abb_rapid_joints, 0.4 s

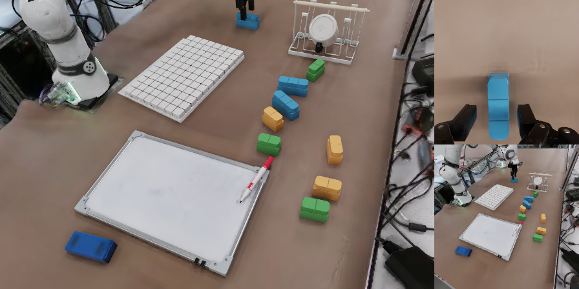R joints 40 39 16 -96 -14 132 68, 398 551 58, 0 0 -100, -7 -100 0, 53. Camera 878 -592 740, -35 54 -77, 90 42 -11
MoveAbsJ [40.2,38.7,16.1,-95.8,-14.1,132.1,67.5], vmax, fine, tool0;
g_MoveTo 52.5;

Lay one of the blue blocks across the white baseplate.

MoveAbsJ [40.5,41.0,15.5,-95.8,-14.6,134.4,67.5], vmax, fine, tool0;
g_MoveTo 52.4;
